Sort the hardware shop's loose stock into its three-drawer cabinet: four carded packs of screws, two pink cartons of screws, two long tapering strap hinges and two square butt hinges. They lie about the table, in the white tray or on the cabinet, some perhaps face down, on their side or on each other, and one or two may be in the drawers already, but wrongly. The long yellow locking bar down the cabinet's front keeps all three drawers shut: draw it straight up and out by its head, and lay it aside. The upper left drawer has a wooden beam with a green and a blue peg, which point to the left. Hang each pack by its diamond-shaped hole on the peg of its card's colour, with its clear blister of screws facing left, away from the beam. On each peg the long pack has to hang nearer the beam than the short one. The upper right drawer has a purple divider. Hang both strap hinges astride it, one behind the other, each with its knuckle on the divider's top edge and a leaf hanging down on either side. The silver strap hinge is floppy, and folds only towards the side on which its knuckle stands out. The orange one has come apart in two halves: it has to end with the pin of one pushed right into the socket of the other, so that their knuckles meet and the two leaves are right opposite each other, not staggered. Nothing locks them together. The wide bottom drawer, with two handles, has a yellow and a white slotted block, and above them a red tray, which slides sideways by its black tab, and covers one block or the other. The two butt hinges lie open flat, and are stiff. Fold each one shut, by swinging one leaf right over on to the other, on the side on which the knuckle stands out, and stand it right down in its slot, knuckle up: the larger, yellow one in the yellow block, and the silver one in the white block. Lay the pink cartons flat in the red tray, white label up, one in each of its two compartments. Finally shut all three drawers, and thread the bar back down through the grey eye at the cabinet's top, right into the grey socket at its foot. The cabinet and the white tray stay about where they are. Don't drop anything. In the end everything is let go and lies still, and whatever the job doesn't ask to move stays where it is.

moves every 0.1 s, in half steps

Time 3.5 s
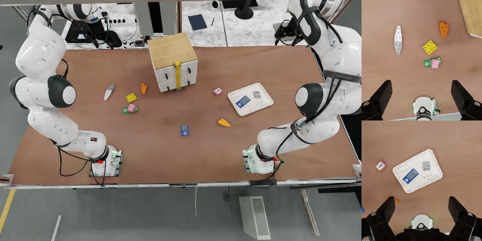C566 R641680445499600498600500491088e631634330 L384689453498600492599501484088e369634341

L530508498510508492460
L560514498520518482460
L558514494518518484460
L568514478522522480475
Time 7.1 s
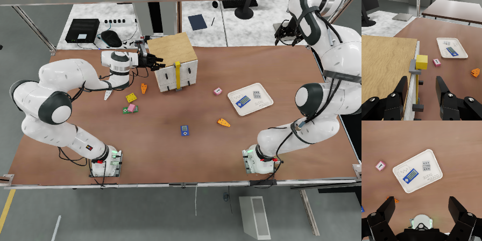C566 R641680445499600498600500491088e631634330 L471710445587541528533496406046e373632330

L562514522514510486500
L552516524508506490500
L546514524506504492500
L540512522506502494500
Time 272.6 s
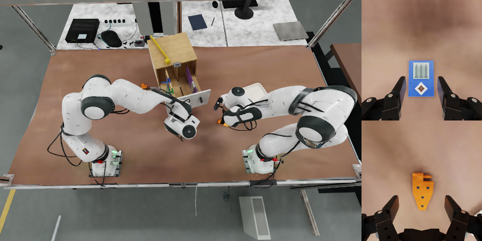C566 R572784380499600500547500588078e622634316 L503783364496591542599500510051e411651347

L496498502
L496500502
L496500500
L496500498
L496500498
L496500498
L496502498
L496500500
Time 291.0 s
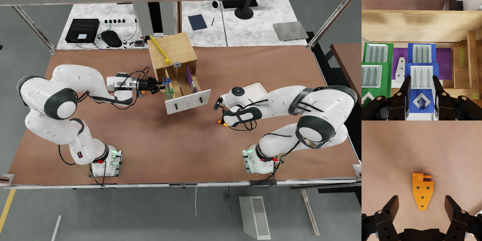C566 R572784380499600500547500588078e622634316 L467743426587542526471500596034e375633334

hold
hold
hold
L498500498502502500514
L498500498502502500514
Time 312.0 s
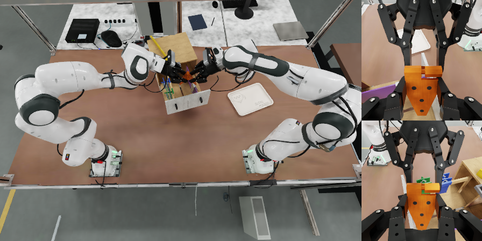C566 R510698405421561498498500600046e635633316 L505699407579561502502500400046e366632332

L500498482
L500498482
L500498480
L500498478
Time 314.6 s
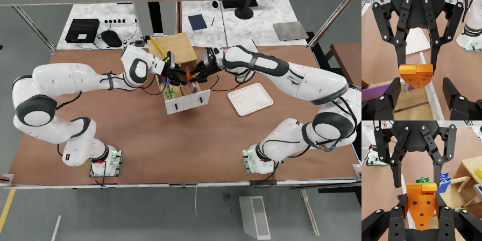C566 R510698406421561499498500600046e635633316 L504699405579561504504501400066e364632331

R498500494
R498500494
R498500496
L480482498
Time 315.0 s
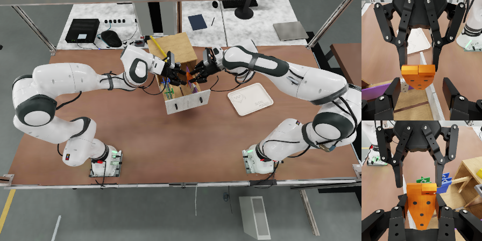C566 R509698405421561498498500600046e635633316 L504699405579561504504501400066e363632331

L456464498
L434446496
L442450490
L434444482
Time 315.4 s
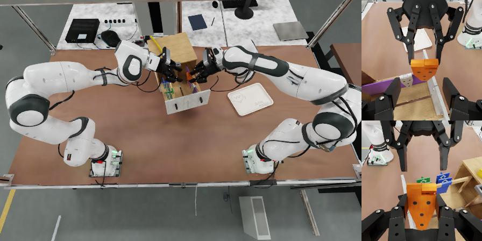C566 R509698405421561498498500600046e635633316 L497693407578562504504502400066e357632330

L430446478
L440454480
R502508528510494498490 L458468482
R504518556520488496490 L478484484
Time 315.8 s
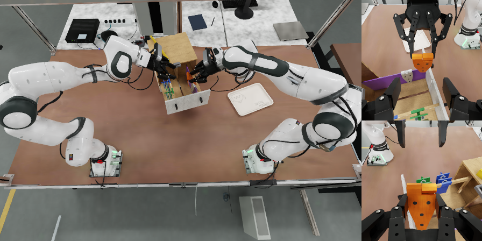C566 R510698406421561499497498600046e634633317 L489686406579561504503501400066e348634328

R504526576524484496490 L492498486
R502532596520482494490 L500504490
R498536608514480492490 L500502492
R494534608510480492490
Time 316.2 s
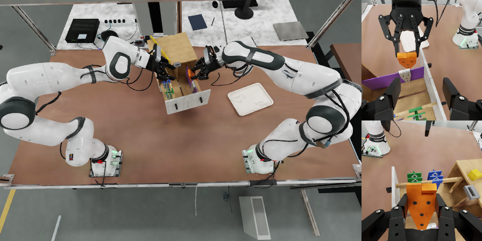C566 R512702415421562498489489599046e630633323 L489687404579561503503501400066e346634328

R493536614506478490490
R493538610504478488490
R496534602502480488490
R496530586502484490490
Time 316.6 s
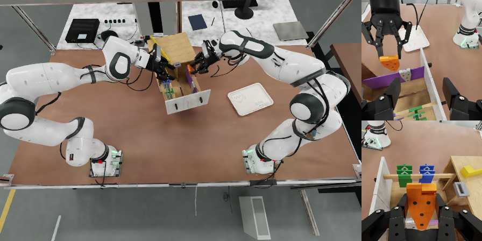C566 R512707428424564492480489597046e621635333 L489687404579562503504501400066e346634327

R496532566500486492490
R496534550500488492490
R500534538500490492490
R502532532500492492490
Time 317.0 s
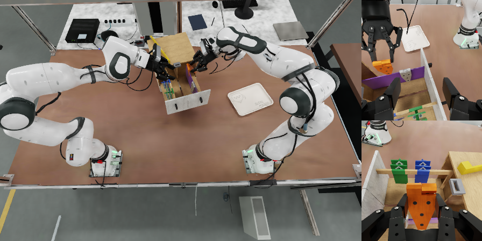C566 R511711434425565488476490597046e616637340 L488687404579562504504501400066e346634327

R504528528500494494490
R504526526500494494490
R506524526498494494490
R504522526498494494490
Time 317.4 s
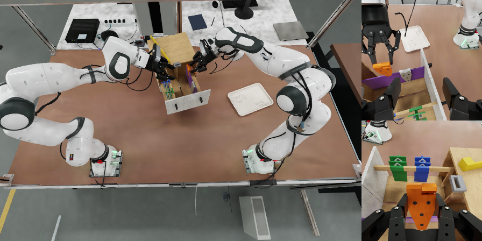C566 R511714435426566487475491597046e614638342 L488686404579561504504501400066e346634327

R504522526500494494490
R504518524500494496490
R504514520500494496490
R504510518500494496490
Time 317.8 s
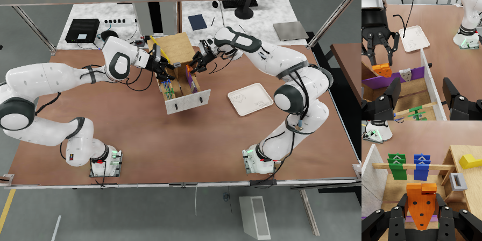C566 R511716436427566486474492596046e613638343 L488686404579561504504501400066e346634327

R504506516
R504506516
R504506516
R506506514
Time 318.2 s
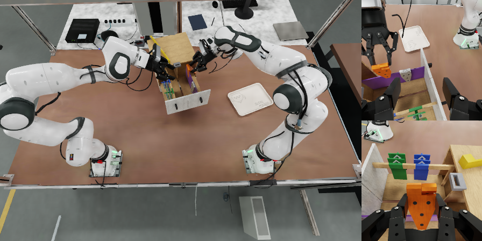C566 R511716437427567485473492596046e612639344 L488686404579561504504501400066e346634327

R504506512
R500504506
hold
hold
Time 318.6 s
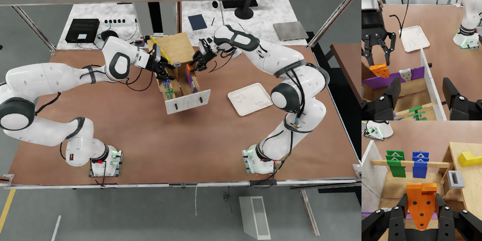C566 R512717439428568484472493596046e611640346 L488686404579561504504501400066e346634327

R500498496
R500498496
R500498496
R500498496
R500498496
R500498496
R500498496
R500498496
R500498496
R500498496
R502498496
R502498496
R502498496
R502498496
R496516494502504502490 L508518492508508512460
R490534494 L516534484516518524460
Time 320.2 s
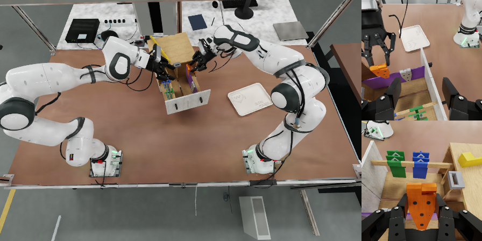C566 R511717438428568484472492596046e611640346 L488687403578563504502503400057e346634327

R496556496502506502490 L524550476522526534460
R504568500 L532560478524528538475
R510574506502504504490 L536566486526528542490
R514576512500504506490 L540568492528528544500
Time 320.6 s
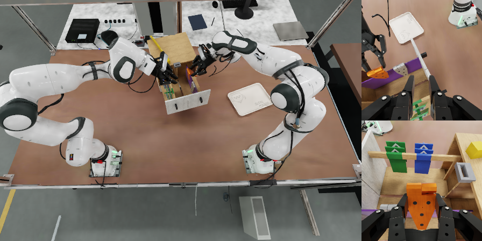C566 R513725437429569485472492596046e611640346 L491694397567574501486515402025e350633327

R514570518500504506490 L540568494528528546500
R516566524500504506490 L540568496528528546500
R516562526500504504490 L538568498528528546500
R516558526500504504490 L536568500528528546500
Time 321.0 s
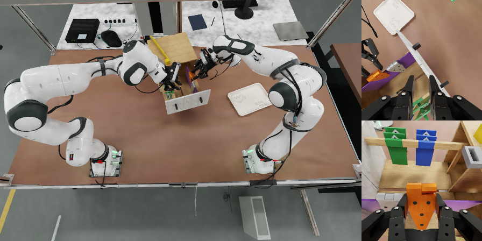C566 R516734437429568485472492596046e610641348 L495702393552586504467524409025e360632327

R510550522498504504490 L536566498528528546500
R504542520494504504490 L536566498528528546500
R500536516490504502490 L536566496528528546500
R496532514488504502490 L536566496528528546500
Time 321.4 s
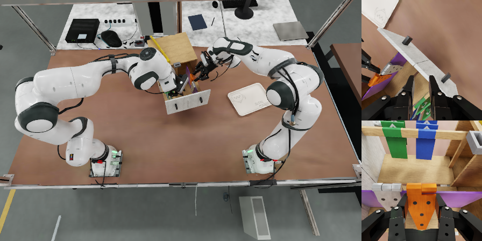C566 R518739438430569483472494596046e609642350 L499711389535593512448529420025e370631326

R494522514488504502490 L536568494526528546500
R492514518490504504490 L538568492526528546500
R490508520492506504490 L538568492526528546500
R490504522494506504490 L540568490526528546500
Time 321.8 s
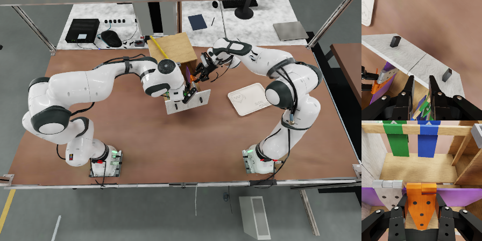C566 R518741437430569482472496596046e608642351 L502719386518596521432528433025e381633326

R488504520494506504520 L538568490528528546500
R488504520494506504520 L538568490528528546500
R490504518496504504520 L538568490528528546500
R494506514496502502516 L536568488526528546500
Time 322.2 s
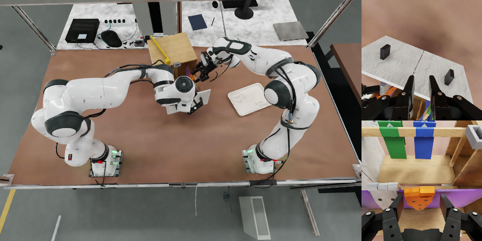C566 R517741439428567482474498596065e608643352 L506727382503594534418522448025e392635324

R488494506 L536570490526528548500
R482482498 L534572492526530548500
R476468492 L532572500526530546500
R472460486 L528574506524530546500
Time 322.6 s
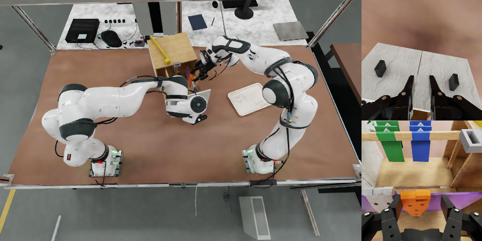C566 R515739440428566481474499597066e607644353 L510735379492587548408512462025e403640322

R478470486 L514574536518522538500
R488480484 L500572562512516530500
R498490484 L492562570506510522500
R504494486 L492544558502508516500e534524524
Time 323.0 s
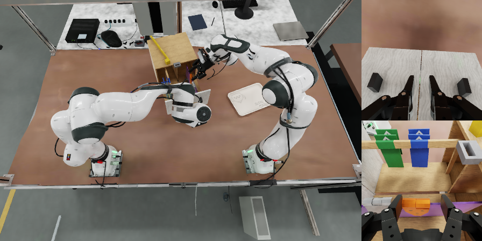C566 R512736440427566481474499597066e606644353 L510743384486582555405505469025e410644321

R504496486 L498528540498506512500e524518520
R504496486502500496460 L502520522496506510500
R504496486502500496460 L504518512496504510500
R506496486504500496460 L506518508496504510500
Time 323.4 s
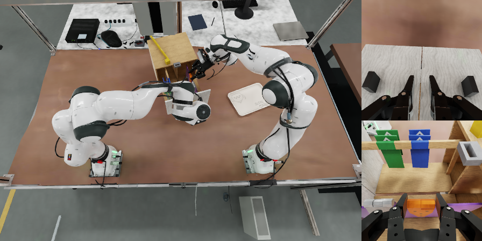C566 R512736440427566481474499597050e606644353 L510744387486582556405504469025e410644323

R508496488504500496460 L504520508496504510500
R508498490502500498460 L502518508498502508500
R508500492502500498460 L502516508498500506500
R508500496500500500460 L500510504
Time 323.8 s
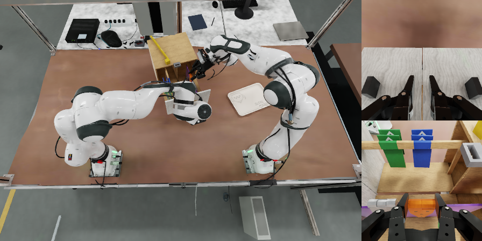C566 R512736438428567481474498596046e607643351 L510746389484582555404501471025e412645324

R506502500 L500504500
R504502502 L500500496
R502502504 L498496494
R502502504 L498498494
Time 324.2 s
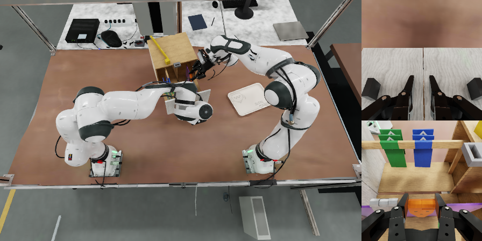C566 R512736438428567481474499596046e607643351 L511746389483581556404500471025e413646324

R502502504 L496498494
R502502504 L496500494
R502502504 L496500494
R502502504 L496500496
R502502504500500500519 L496498496
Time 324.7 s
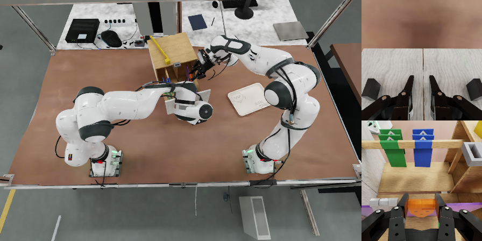C566 R513736438428567482474499597046e607643351 L511746389483582555404500471025e413646324

R500500504500500500519 L496498498
R500500504500500500519 L496498498
R500500502500500500515 L496498498
L496498498
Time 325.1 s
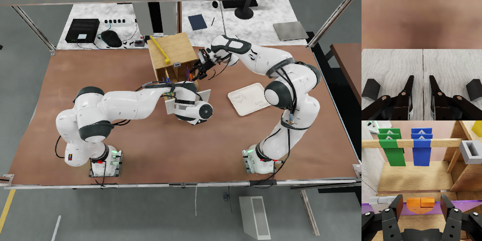C566 R513736438428567482474499597065e608643351 L511746388483582555404500471025e413646324

R494500498 L496498498
R494500498 L496498498
R494500498 L496498498
R494500498 L496500498
R494500498 L496500498
